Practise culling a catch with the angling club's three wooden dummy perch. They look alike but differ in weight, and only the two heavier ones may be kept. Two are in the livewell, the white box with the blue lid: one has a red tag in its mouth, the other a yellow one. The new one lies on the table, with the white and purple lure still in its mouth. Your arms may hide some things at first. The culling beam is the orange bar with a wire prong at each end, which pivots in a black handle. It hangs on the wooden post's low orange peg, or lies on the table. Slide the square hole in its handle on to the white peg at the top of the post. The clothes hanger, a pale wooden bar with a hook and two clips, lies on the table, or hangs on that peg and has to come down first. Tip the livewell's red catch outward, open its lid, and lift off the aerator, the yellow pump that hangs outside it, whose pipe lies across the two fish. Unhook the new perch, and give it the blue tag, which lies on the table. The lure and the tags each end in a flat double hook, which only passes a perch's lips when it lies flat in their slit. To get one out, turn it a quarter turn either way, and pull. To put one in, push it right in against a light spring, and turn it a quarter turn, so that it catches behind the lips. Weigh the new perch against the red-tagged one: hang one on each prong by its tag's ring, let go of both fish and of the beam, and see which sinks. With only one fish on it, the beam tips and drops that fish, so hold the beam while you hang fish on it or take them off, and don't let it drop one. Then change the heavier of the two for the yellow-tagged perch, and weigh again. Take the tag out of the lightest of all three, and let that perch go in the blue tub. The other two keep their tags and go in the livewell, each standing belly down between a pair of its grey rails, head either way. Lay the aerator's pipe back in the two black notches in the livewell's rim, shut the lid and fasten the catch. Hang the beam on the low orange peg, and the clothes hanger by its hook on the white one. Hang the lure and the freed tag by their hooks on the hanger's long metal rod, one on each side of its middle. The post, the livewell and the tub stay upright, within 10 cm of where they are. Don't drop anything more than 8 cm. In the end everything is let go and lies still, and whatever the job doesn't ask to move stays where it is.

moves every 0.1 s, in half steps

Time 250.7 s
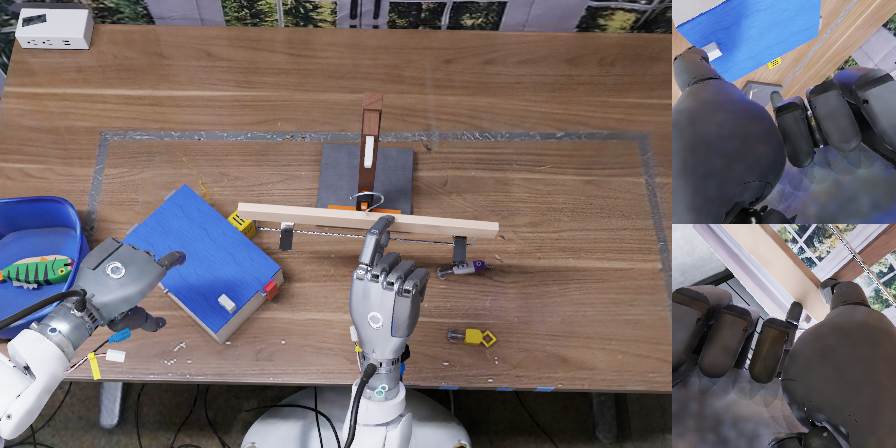C566 R518727349538510592485599495023e561750229 L437748333501597524523476594078e400715207

R503496526504502499490 L471486494502490494500
R501488521507502498490 L476488496501494496500
R502486517507502498490e469494498 L482490497501496496500
R502488515506502500490e465494491 L482494497501494496500
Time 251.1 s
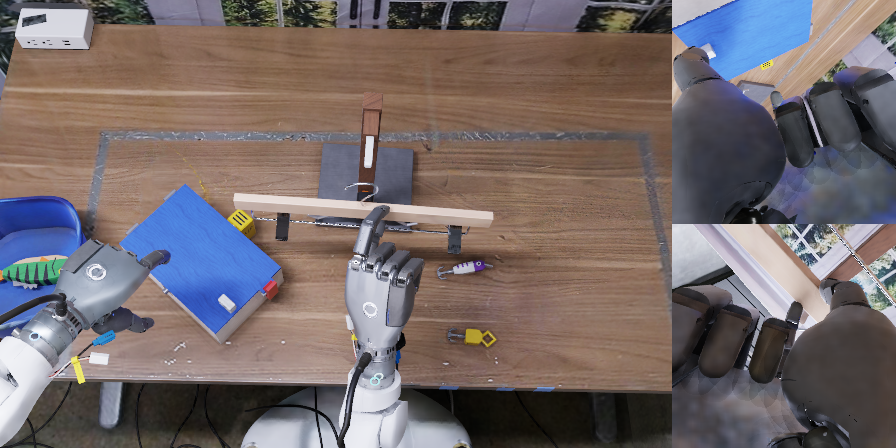C566 R516726352538507592486599498023e558749231 L433746333502597525519475595078e401715205

R511496513 L482494497499494496500
R508498515 L484492498499496496500
R502492515505502497490 L484492500501496496500
R503490511505502497490 L488496499
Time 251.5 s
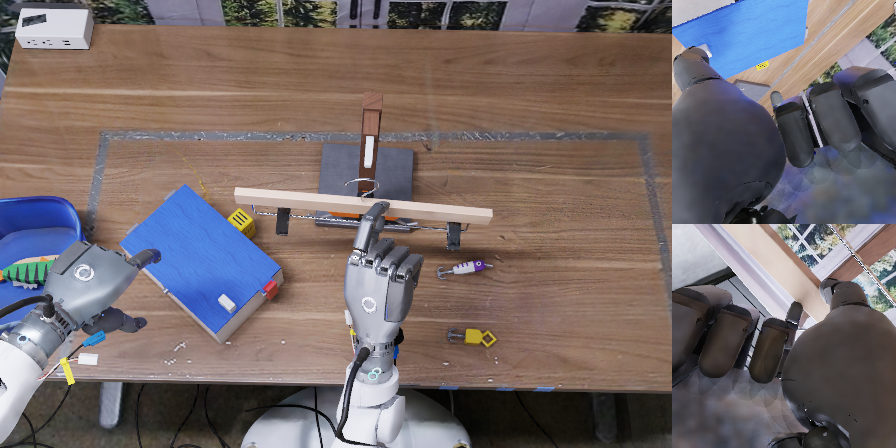C566 R516727354538507592485599499023e555749232 L430744332504597525516474595078e402715204

R506490508e490498499 L494500498
R507490504e491498495
R508492502
R508492502
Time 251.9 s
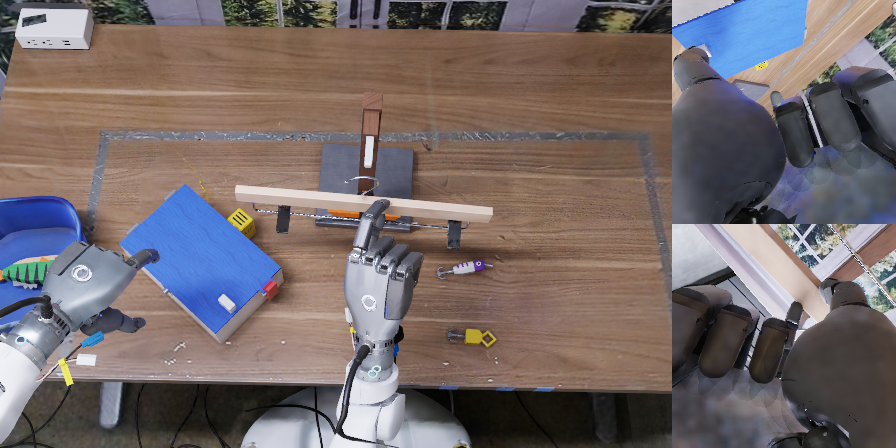C566 R517727354539507592486599499023e553749231 L430744332504597525515474595078e402715204

R506492502
R506492502
R506492502
R506492502
R505492504
R506492502
R506492502
R504492501
R503494503
